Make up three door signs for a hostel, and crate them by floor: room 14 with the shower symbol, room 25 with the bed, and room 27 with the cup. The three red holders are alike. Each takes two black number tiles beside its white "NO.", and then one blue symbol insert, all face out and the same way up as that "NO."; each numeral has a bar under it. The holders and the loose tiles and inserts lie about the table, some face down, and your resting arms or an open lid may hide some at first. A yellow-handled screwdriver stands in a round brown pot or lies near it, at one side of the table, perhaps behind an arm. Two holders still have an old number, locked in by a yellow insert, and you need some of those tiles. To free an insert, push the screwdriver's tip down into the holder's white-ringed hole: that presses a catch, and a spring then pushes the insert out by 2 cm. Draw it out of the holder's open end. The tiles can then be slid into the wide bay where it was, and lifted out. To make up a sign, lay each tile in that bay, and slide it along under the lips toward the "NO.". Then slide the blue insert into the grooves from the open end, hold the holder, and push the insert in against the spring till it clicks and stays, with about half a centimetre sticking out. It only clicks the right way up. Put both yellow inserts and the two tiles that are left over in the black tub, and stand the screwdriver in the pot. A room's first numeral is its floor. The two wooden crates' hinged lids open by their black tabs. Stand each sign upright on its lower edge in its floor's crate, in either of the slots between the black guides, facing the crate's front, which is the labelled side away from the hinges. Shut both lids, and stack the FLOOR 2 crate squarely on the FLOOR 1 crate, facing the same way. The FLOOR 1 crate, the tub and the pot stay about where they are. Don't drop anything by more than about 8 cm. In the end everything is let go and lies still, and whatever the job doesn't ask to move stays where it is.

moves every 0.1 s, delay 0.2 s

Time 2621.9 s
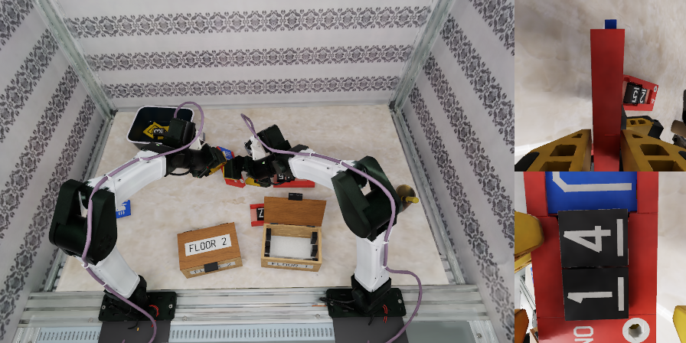C556 R478697372422562508562575524091 L469691382558572538570432522016

hold
hold
hold
hold
hold
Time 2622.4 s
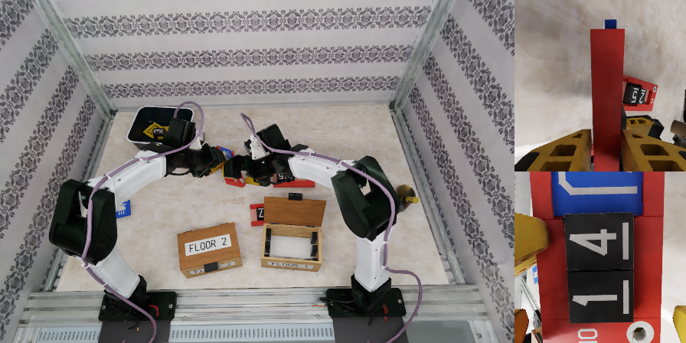C556 R477696372422562508562575524091 L469691382558572538570432521016

hold
R500501500500500500469
R501501500500500500469
R501501500500500500484
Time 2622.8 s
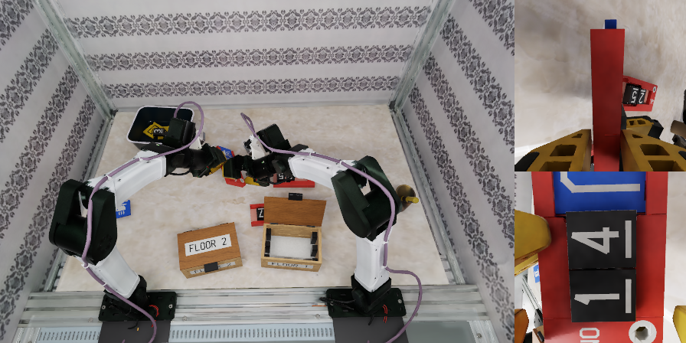C556 R477696372421561508561575524083 L469691382558572539570432521016

R500499500500500500490
R500499500500500500490
R500500500500500500490
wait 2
L500501499500500500522
L500500499500500500522
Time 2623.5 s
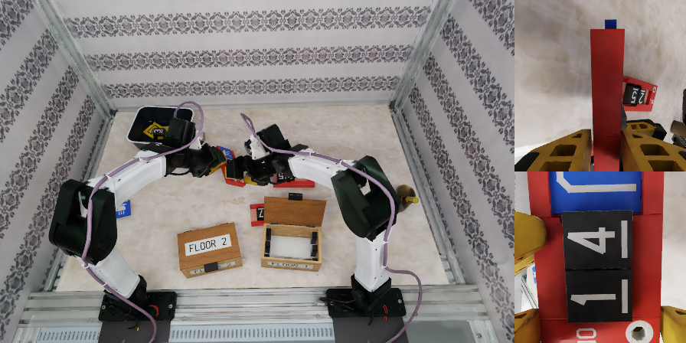C556 R477697372422562508562575524070 L469691382558572539570432521016

L500501499499500500515
R500497500 L498503497
R500497500 L498504497
R500497500 L498504497
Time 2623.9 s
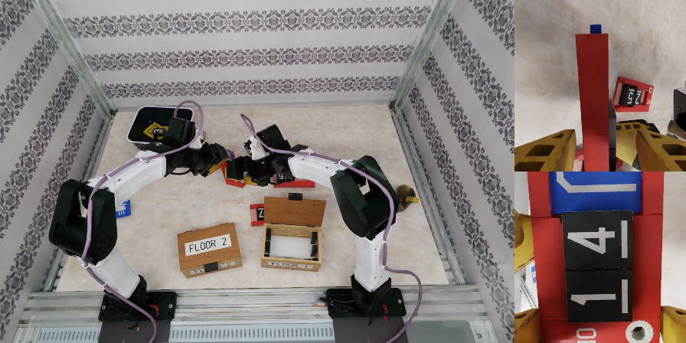C556 R477697372422562508562575524070 L470690383559570539569431520036

R500497500 L491501491496500502500
R500497500 L484498484494501503500
R505495500 L476489479494500503500
R508493500 L473481478495501503500
R511491500 L473479480496501503500
R510491499 L481488485497501503500
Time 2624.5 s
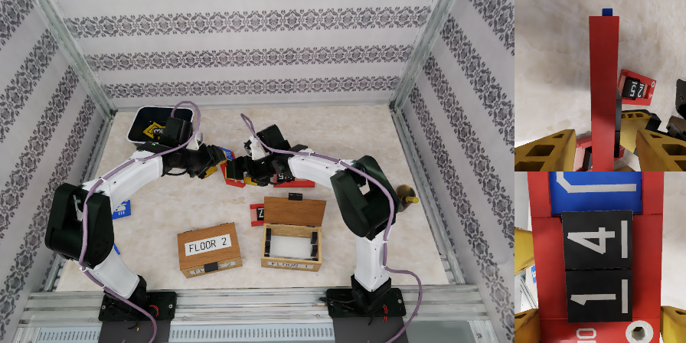C556 R478697372422562507562575524070 L467688379559572537569432523036

R508490500 L486492491498501503508
R505489501502501501490 L489494497498500503508
R503488501503501501490 L489492502499499503500
R503488501503501502490 L490491503
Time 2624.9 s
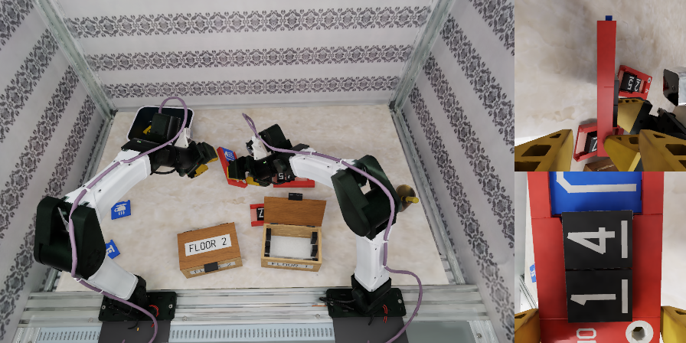C556 R479698372422563507563575523070 L462682377558573537570433525044

R501489501503501502490 L494499502
R499490500503501502490 L497506500499501503500
R497491500503500502490 L499510500499501503500
R496493501503501501490 L501512501499501503500
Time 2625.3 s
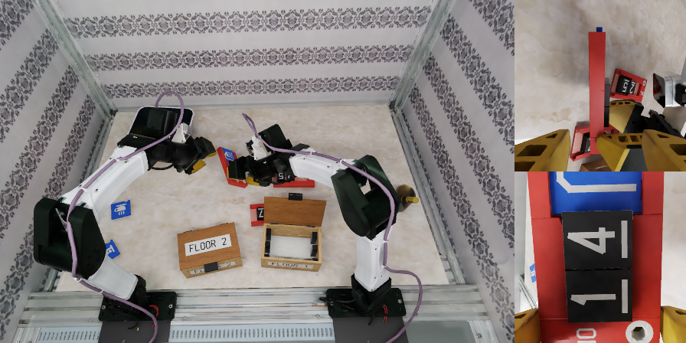C556 R479698372422563507563575523070 L461678378557572538569432524044

R495494501503501501490 L502514503
R495494501503501502490 L502514503
R495494501503501501490 L501514503
R496494502503501501490 L500514503499500503500
R497494503503501501490 L499515503499500503500
R498494503503501501490 L499515503499500503500
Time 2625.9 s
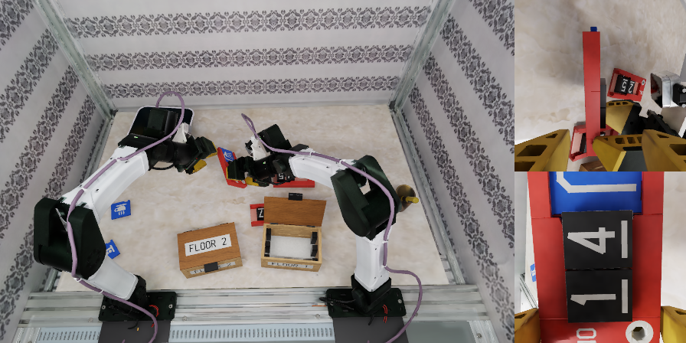C556 R478698371422563506562575523070 L462678378558572539569432523044

R498494503503501501490 L499515503498500503500
R498494503503501501490 L498515502498500503500
R498495503 L498512500498500503500
R499496502 L498507499
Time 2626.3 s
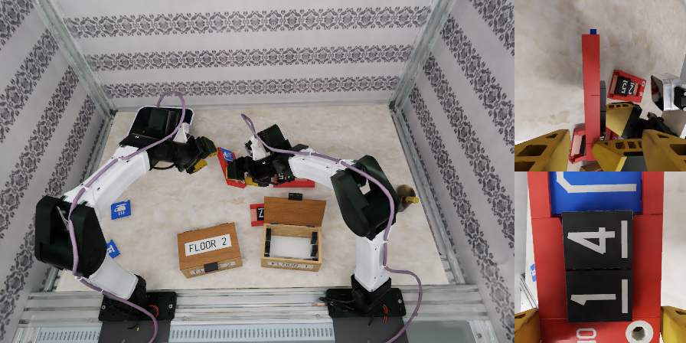C556 R478697372422562507562575524070 L462680379557573538570432524044

R500497502 L498504499
R501497501 L499504499
R501497500 L499503499
R501498500 L499502499
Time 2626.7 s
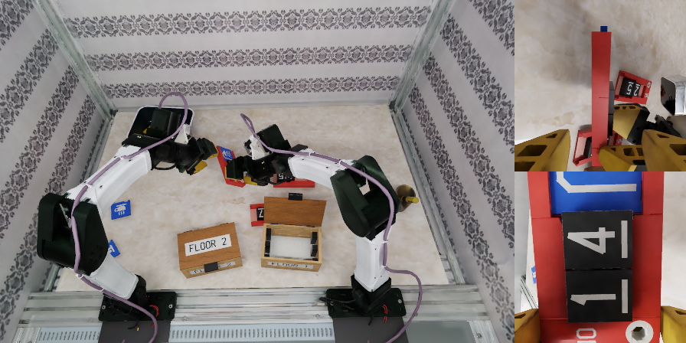C556 R477697372422562508562575524070 L462681379556573538571433524044

R501497499 L500502499
R501497499
R501498499
R501498499
hold
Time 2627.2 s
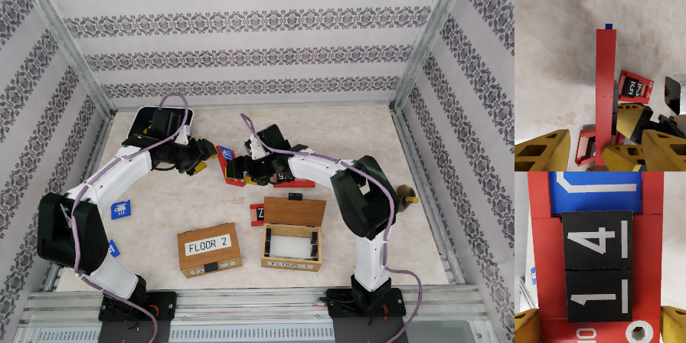C556 R477697372422562509562575525070 L462682379556574537571434524044

hold
R501502499
R501502499
R501502499
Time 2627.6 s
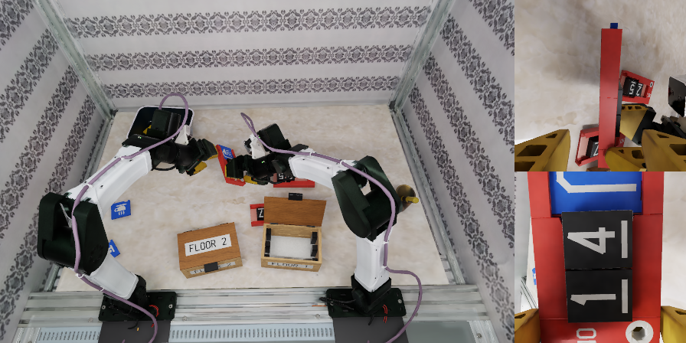C556 R477696372422562509562575525070 L462682379556574537571434524044

R501502499 L506501505503501498500
R501502499 L512503511506501496500
L515508512505502496500
L515509511504501496500
L513507509503501496500
L511504507502500496500
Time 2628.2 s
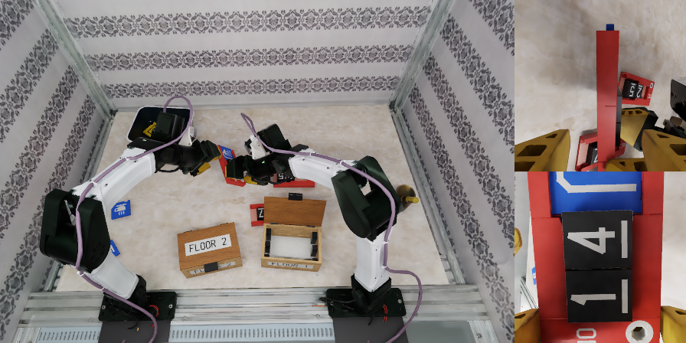C556 R478696372422562509562575525070 L465686381557572538571433520044

L508501506501500496500
L507501505500499497500
L506502503
L507504502
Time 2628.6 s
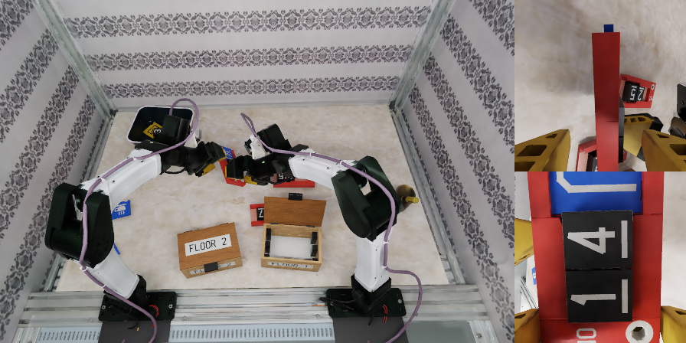C556 R478696372422562509562575525070 L467688382558571539571432519044

L507505502499499498500
L505504502
L503502503
L502499503
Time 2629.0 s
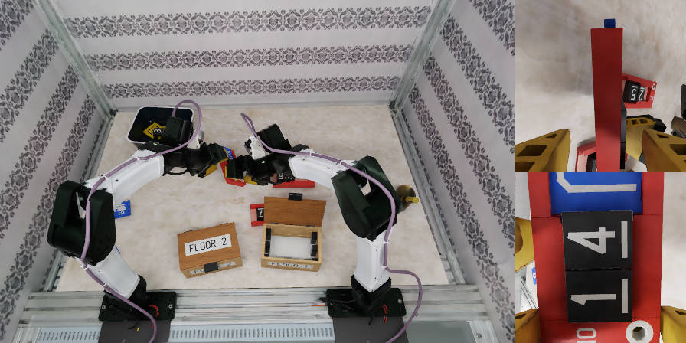C556 R478696372422562509562575525070 L469690382559571538571432518044

L501498503
L501498502
L501498502
L501499502
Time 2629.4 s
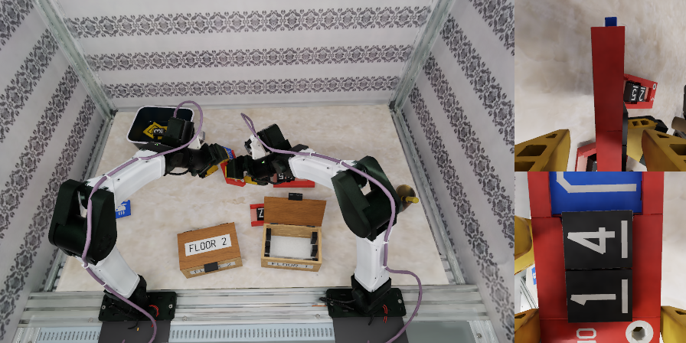C556 R478696372422562509562575525070 L469690382559571538570432519044

hold
hold
hold
hold
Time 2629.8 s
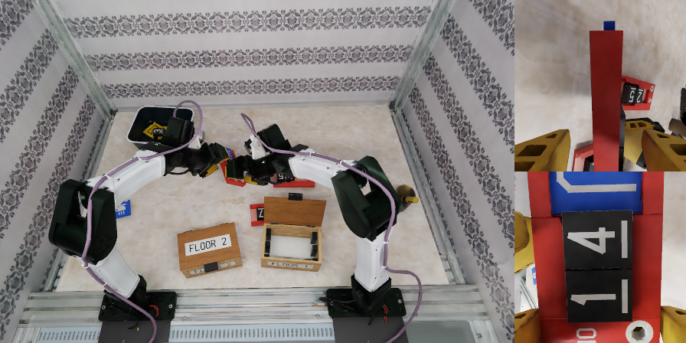C556 R478696372422562509562575525070 L469690383559571538569431520044

hold
L500500500500501500464
L500500500499501500464
L500500500500501500481
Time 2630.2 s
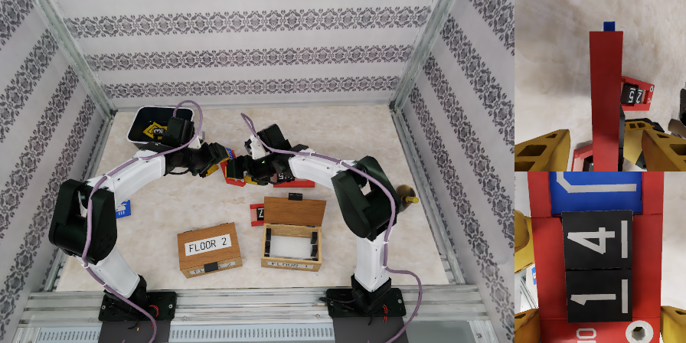C556 R478696372422562509562575525070 L469690383559571538569431520035

L500499500500500500493
L500499500500500500493
L500499500500500500493
hold
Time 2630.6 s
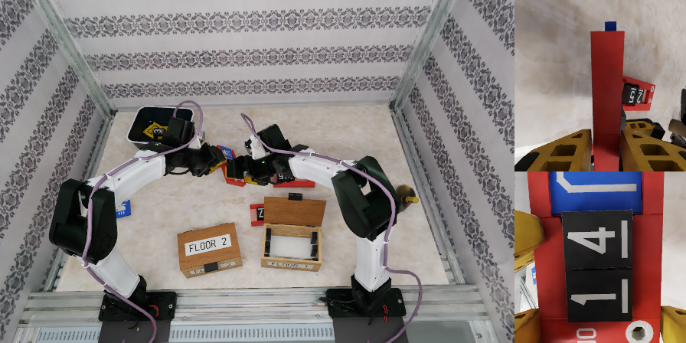C556 R478697372422562509562575525070 L469690383559571538569431520016

hold
R500500500500500500522
R500500500500500500522
R500500500499500500515
L500496500
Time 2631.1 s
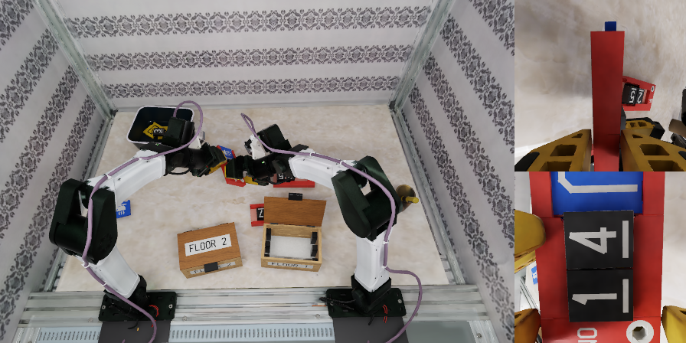C556 R478696372422562509562575525090 L469691383559571538570431521016

L500495501
L500495501
R508498497498500499500 L500495501
R517496494497499498500 L500495501
R525489493497500498500 L500495501
R530487493497501497500 L500495501
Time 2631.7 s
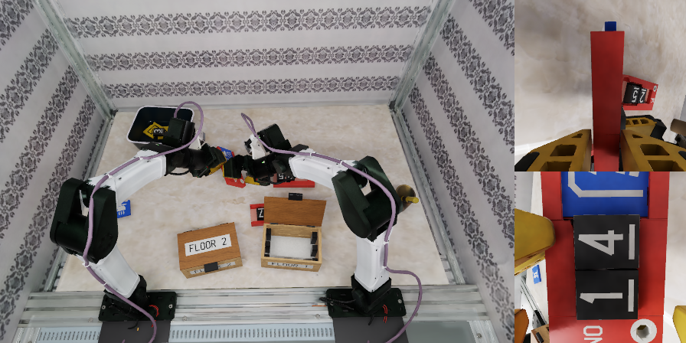C556 R478695372421561509561575526090 L469691382559572537570432521016

R530490492497501496500 L500495501
R525498489495500496500 L500495501
R519503487496501495500 L500495501
R515506487497503495500 L500495501
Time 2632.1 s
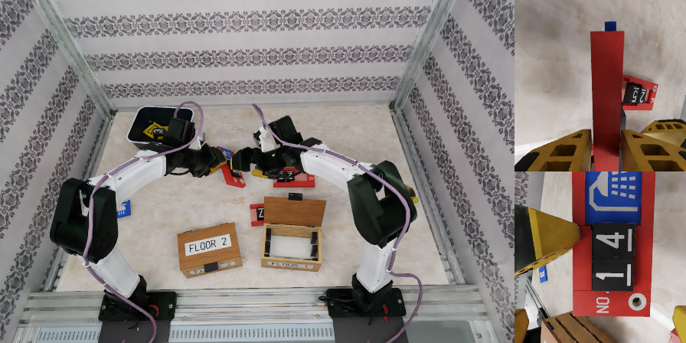C556 R485687373421560512561574528090 L469691382559572537570432521016

R512506488498503495500 L500496501
R507509492498503495500 L500496501
R503514497497503495500 L500496501
R501520498496503495500 L500496501
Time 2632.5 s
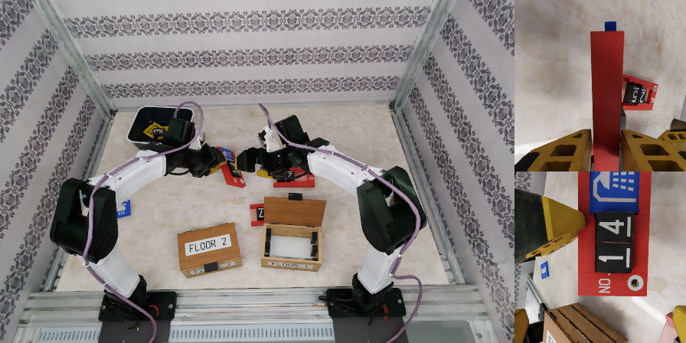C556 R488685371421560513561574528090 L469691382559572537570432521016

R499522498496503495500 L500496501
R497523498495502495500 L500497501
R497522498496502495500 L500498501
R499521500496503495500
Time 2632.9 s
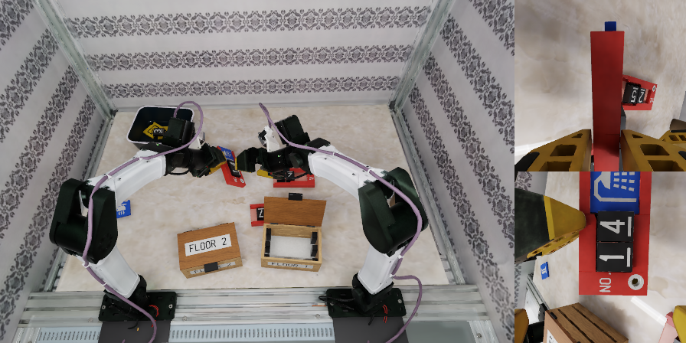C556 R487684370421560513561574528091 L469691382559571538570431521016

R500521501496503495500
R500521502496503495500
R500521501496503496500
R500521501496503496500
R500520501496503496500
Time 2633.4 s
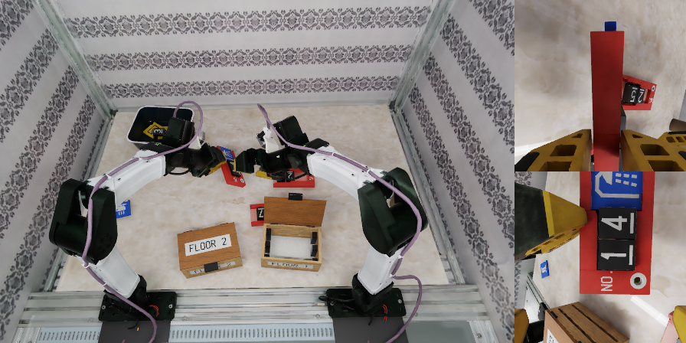C556 R487685370421560513561574528091 L469691382559571538570431521016

R501518501496502496500
R501511500498501498500
R501504500
hold
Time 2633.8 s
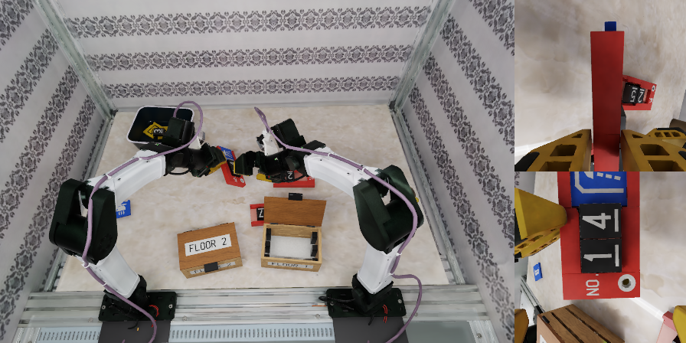C556 R487690370424564513565572524091 L469691382559571538570431521016

R500498500
R500497500
R500498500
R500498500
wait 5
R493500502499499502500
R486502504499498504500
R481506505498497504500
R479509505498497504500
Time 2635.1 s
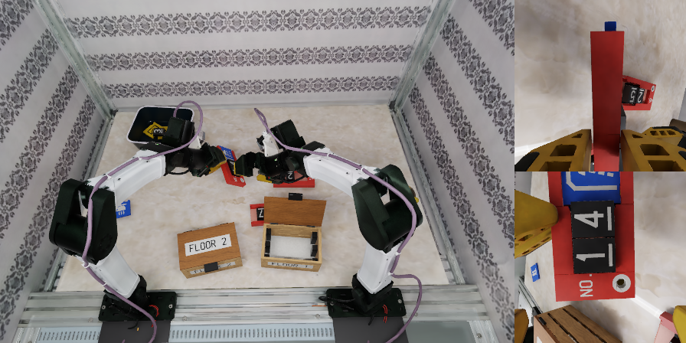C556 R487690371424563513565572524091 L469690383559571538570431520016

R479505504498497504500
R480498506500497504500
R483492506501498504500
R484493505501498504500
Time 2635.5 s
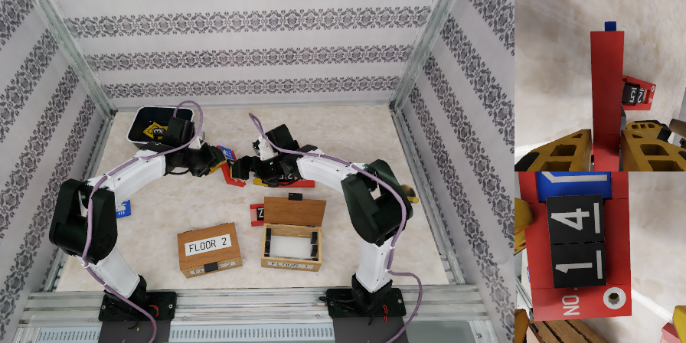C556 R483696371424564510564573523091 L469690383559571538570431520016

R486496503500498503500
R486498503499498503500
R485500503
R487498504
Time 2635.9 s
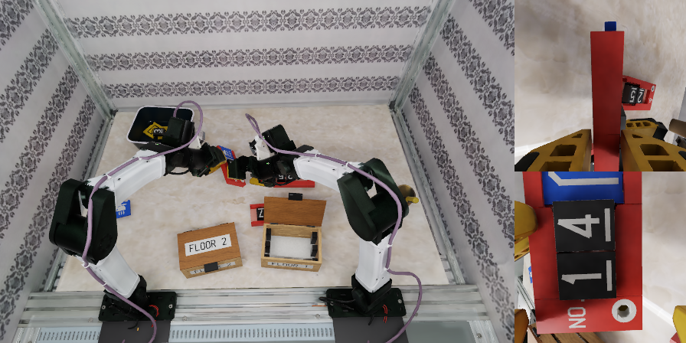C556 R481697371423563509564573524091 L469690383559571538570431520016

R488495504
R490492504
R491491504
R491492504
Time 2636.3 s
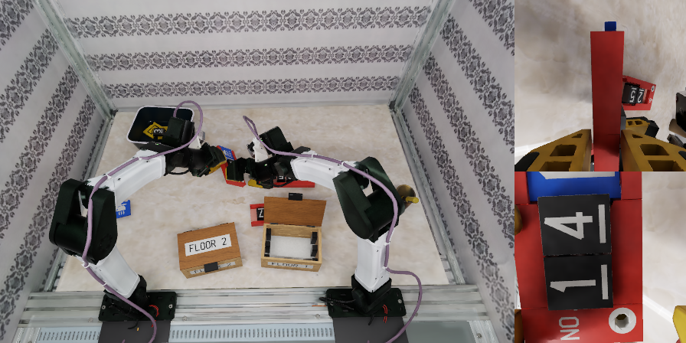C556 R480698371423563509564574523091 L469690383559571538570431520016

R492493503
R495497500
hold
hold
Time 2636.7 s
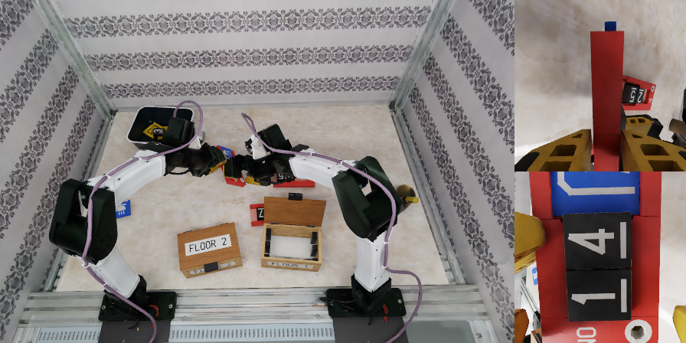C556 R478696372422561509562575524091 L469690383559571538570431520016

hold
hold
hold
R501501500500500499469
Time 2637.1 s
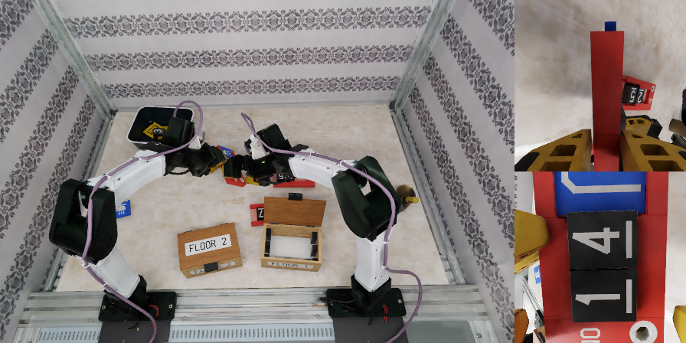C556 R477696372421561508561575524091 L469690383559571538570431520016

R501501500500500499469
R501501500500500499484
R500500499500500500490
R500500500500500500490
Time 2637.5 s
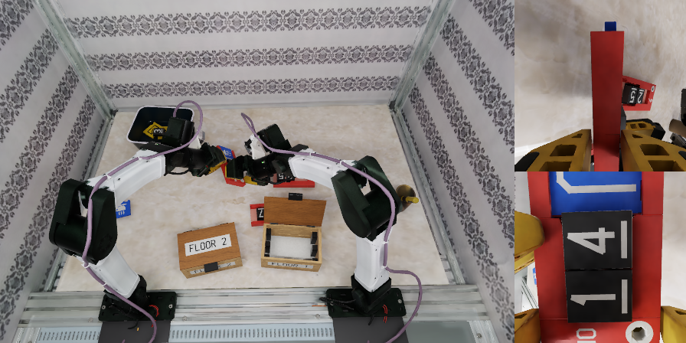C556 R478696372422562508562575524070 L469690383559571538570431520016

R500500500500500500490
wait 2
L500500500500500500522
L501500500500501500522
L500501499499500500515
R500497500 L499505496
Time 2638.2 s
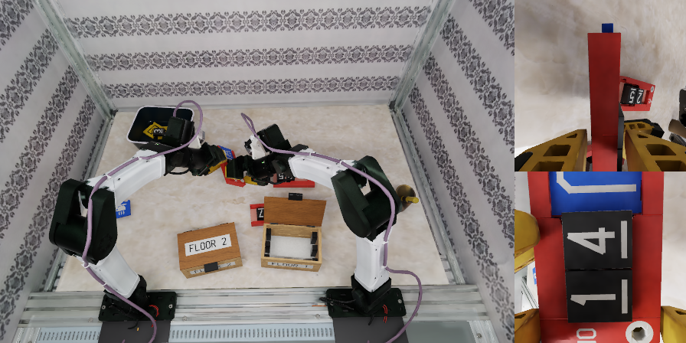C556 R478697372422562508562575523070 L469689384560570539569430519036

R500496500 L499507495497500501500
R500496500 L499507495497500501500
R500496500 L492504488495501502500
R500496500 L485501482493501502500
R505494500 L477492477492501503500
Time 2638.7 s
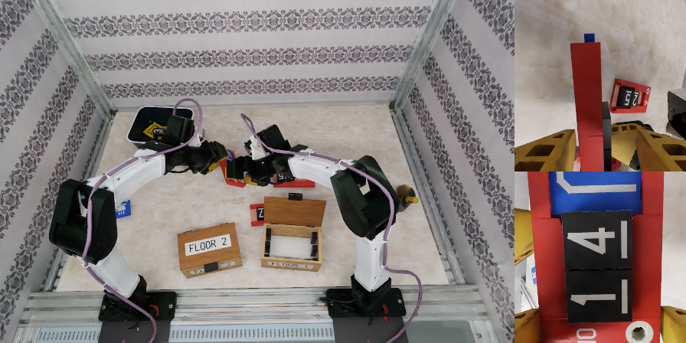C556 R478697372422562508562575523070 L469689384560570540569430519036

R509492500 L474486476493500503500
R511490500 L475485477494500503500
R510489501 L484490482495501502500
R507488501503500501490 L489492489496500502508
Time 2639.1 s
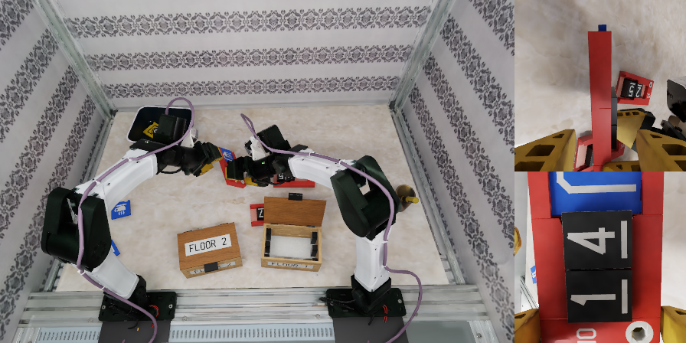C556 R478698372422563507563575522070 L464685380558572538570432521036

R504487501504500502490 L491493495496498502508
R503486502504500502490 L491492499497497502500
R503486502505500502490 L491493499498497502500
R502488502505500502490 L494499499498498502500
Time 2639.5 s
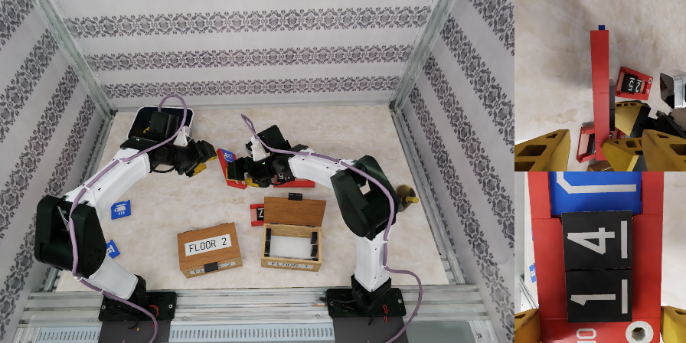C556 R478698371423563507563574521070 L462681378557573537571433522044

R501489503504500502490 L497504498497498502500
R500491503504500502490 L500507500498499502500
R498492503504500502490 L502509501
R497493503504500502490 L503510502
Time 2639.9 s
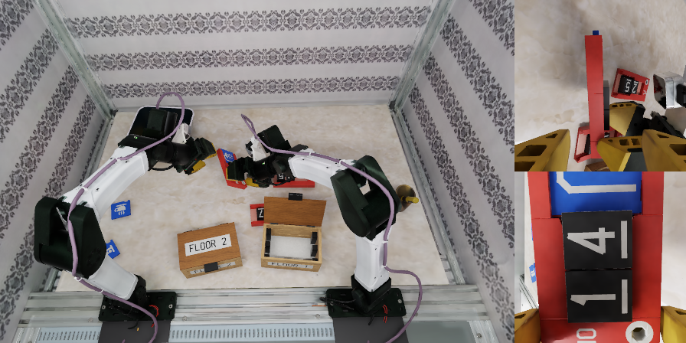C556 R478698371423563506563574521070 L461679378557572538571433521044

R497493503504500502490 L502510503
R497493503504500502490 L502511503498498501500
R498493504504500502490 L501511503498498501500
R498493505504500502490 L500511502497498502500
R498493505504500502490 L500512501497498502500
R499494504504500502490 L500512501496498502500
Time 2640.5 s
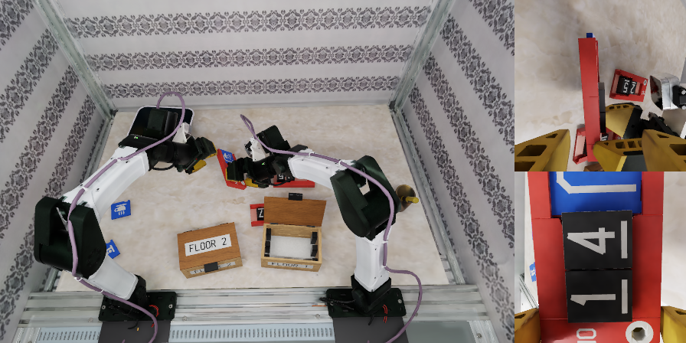C556 R478698371423563506563575522070 L462679379558572539570432520044

R499495503503500502490 L500512501496498502500
R500496502 L499511501497498502500
R501498500 L499507500
R502499499 L499503500
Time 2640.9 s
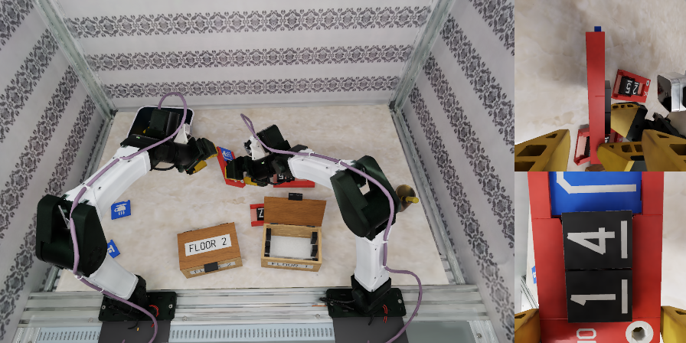C556 R477697372422562508562575524070 L462681379557573538571433522044

R502499499 L500502499
R502499499
R502499499
R502500499
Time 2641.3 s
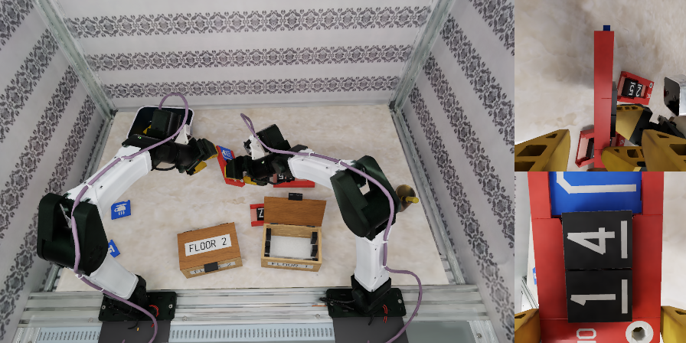C556 R477697372421561508561575524070 L462681379556574538571434524044

R502499499
R502499499
R501498500
hold
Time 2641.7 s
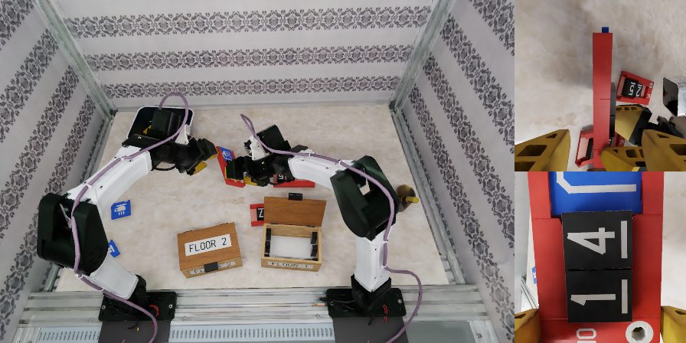C556 R477697372422561508561575524070 L462681379556574538571434524044

hold
hold
hold
hold
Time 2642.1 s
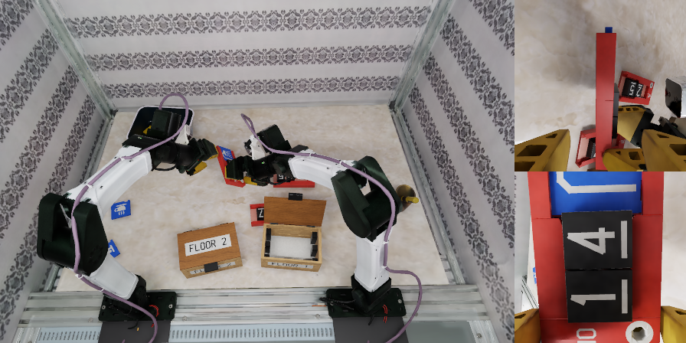C556 R477697372421561508561575525070 L462682379556574538571434524044

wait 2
L505501506503500498500
L511503511506500496500
L514509511505500496500
L514512509503500497500
L512512508
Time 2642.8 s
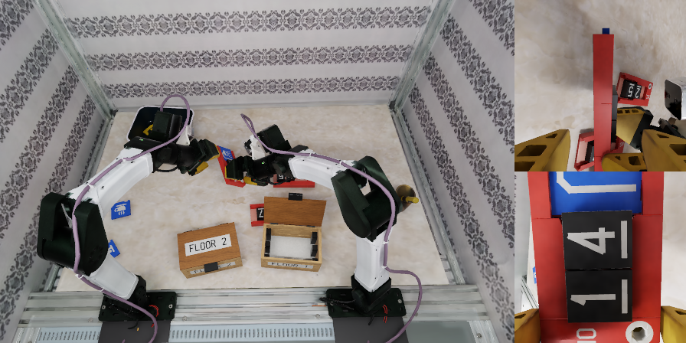C556 R477697372421561508561575525070 L464683380557572540570432521044

L509510506
L506506506
L504506505
L503507505
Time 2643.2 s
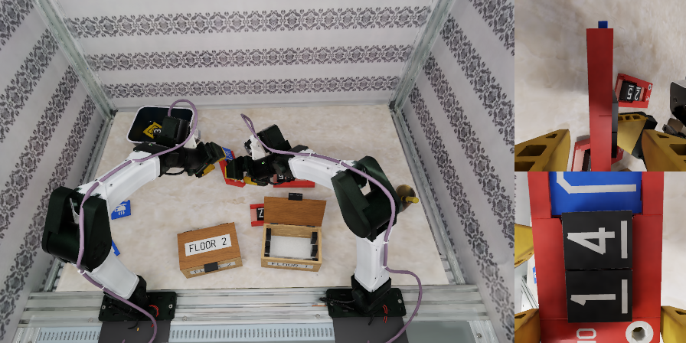C556 R477697372421561508561575525070 L467687381558571540570431520044

L503509504499499500500
L504510503
L504509503498500501500
L502505503
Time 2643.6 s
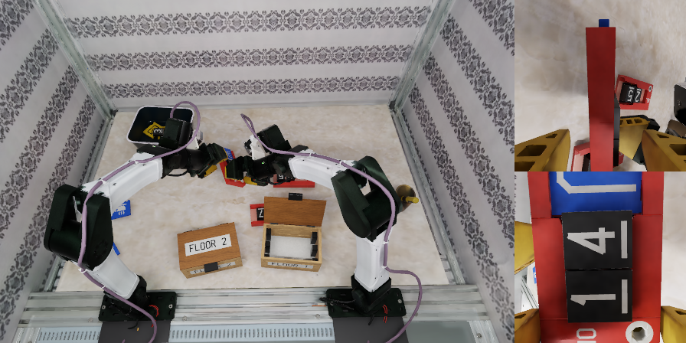C556 R477697372421561508561575525070 L468689381559570540569431520044

L501503503
L500500504
L500499503
L500499504
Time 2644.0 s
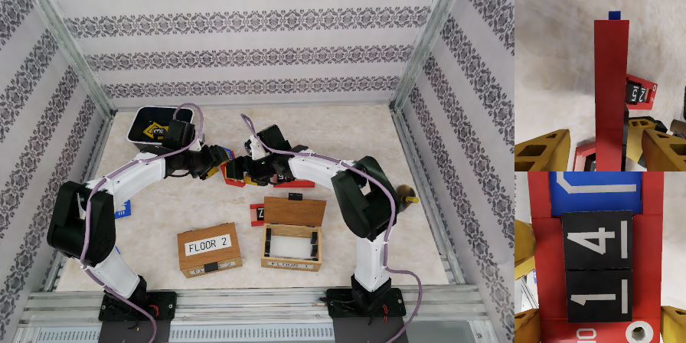C556 R477697372421561508561575525070 L469691381558571539570432521044

L500499504
L500499503
L500497503
L500495503
L500495503
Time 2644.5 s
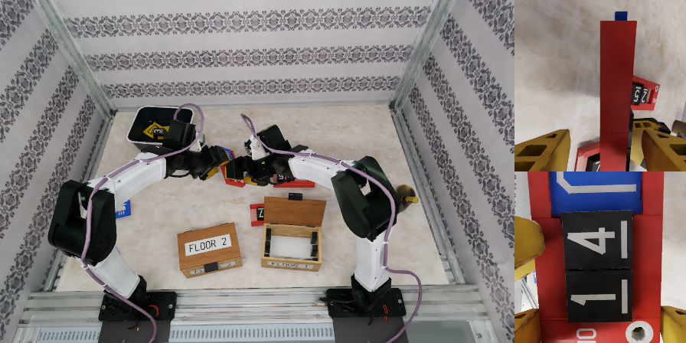C556 R477697372421561508561575525070 L469692381558572538570432522044

L500495503
L500496502
hold
hold
hold
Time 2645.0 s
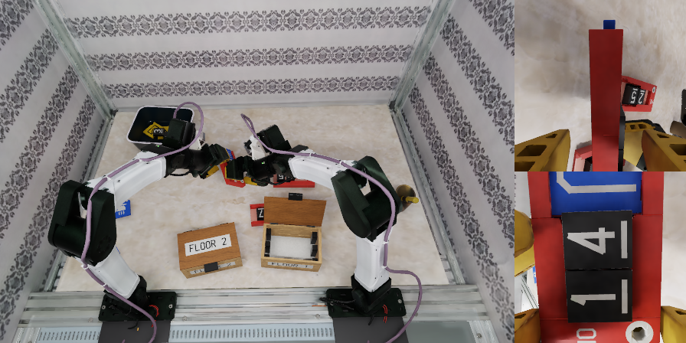C556 R477697372421561508561575525070 L469691382558571539570432521044

L499500500500500500464
L499500500500500500464
L499501500500500500481
L500500500500500500493
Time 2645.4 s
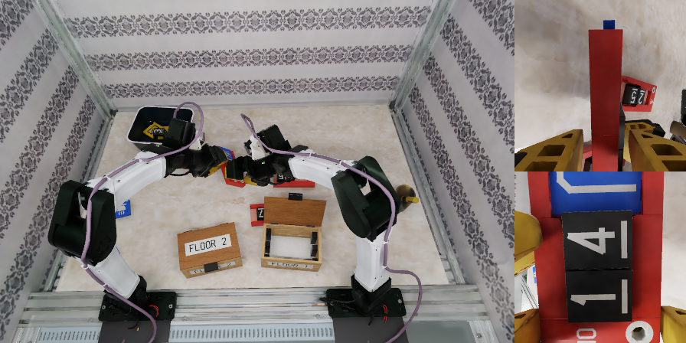C556 R477697372421561508561575525070 L469691382558572539570432521016

L500500499500500500493
L500500499500500500493
hold
hold
